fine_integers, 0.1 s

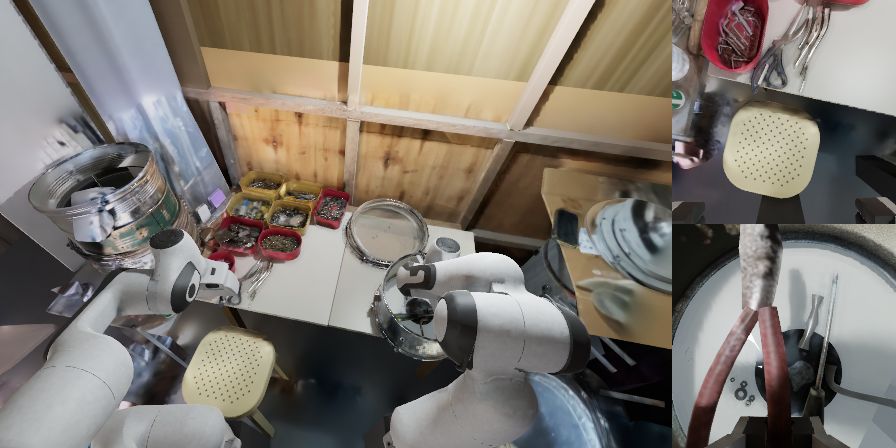R 419 -394 135, -1 -1 -100, -97 -23 1, 12. L 329 300 301, 0 0 -100, 0 -100 0, 78. Camera -74 -35 1114, 64 -4 -77, -3 -100 3
41930,-39441,13455,24480,-19469,-104,1182,32855,30042,30131,31381,52,-39,7800

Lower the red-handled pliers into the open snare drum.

42121,-39520,8881,24564,-19530,-23,0,32854,30042,30130,31381,53,-39,7800
